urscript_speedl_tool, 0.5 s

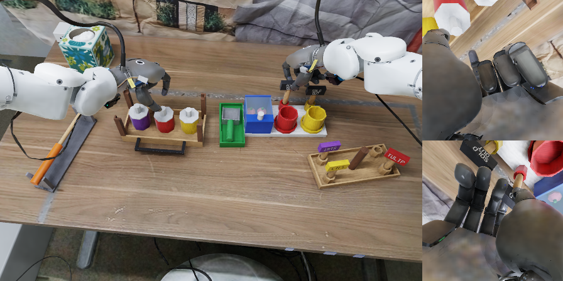R 225 666 615, -41 91 -1, 0 1 100, 11, tips -75 152 230, -75 174 228, -92 134 186, -105 129 162, -108 128 139. L -139 662 555, -4 100 9, 17 -8 98, 38, tips -74 137 220, -73 188 220, -36 153 135, -15 153 131, 1 157 123. Camera 786, 0 84 54, 100 0 0

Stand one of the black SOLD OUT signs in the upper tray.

speedl(in_tool([0.036, -0.019, -0.152, 0.00, 0.00, -0.02]), a=5) # right
rq_move(255) # right
set_thumb([0.000, 0.000, 0.000]) # right
set_index([0.000, 0.000, 0.000]) # right
set_middle([0.000, 0.000, 0.000]) # right
set_ring([0.000, 0.000, 0.000]) # right
set_little([0.000, 0.000, 0.000]) # right
speedl(in_tool([0.000, 0.000, 0.000, 0.00, 0.00, 0.00]), a=5) # left
rq_move(155) # left
set_thumb([0.000, 0.000, 0.000]) # left
set_index([0.000, 0.000, 0.000]) # left
set_middle([0.000, 0.000, 0.000]) # left
set_ring([0.000, 0.000, 0.000]) # left
set_little([0.000, 0.000, 0.000]) # left
